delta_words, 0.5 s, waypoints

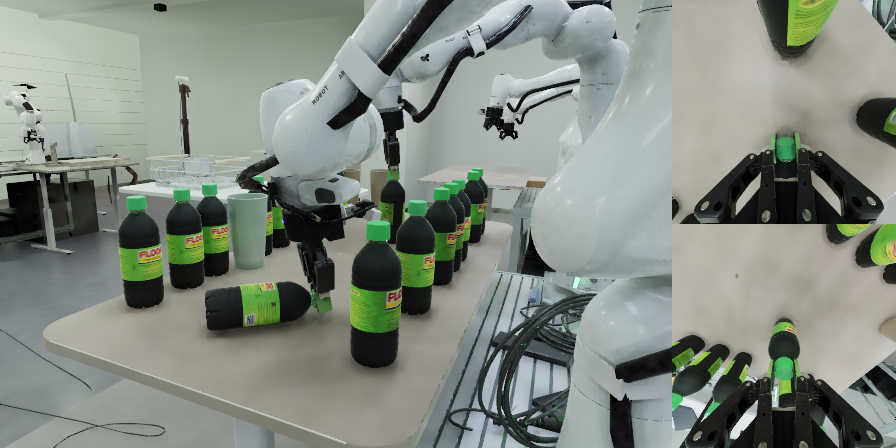R 153 133 1198, 12 99 0, 1 0 100, 31. L -20 288 708, 17 98 6, 30 1 -95, 29. Camera 315, 0 22 98, 100 -1 0

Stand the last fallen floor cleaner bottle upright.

R up 14 away 1 cw 9 close 31 L left 16 up 52 away 11 tipnear 2 ccw 5 tipleft 6 close 29
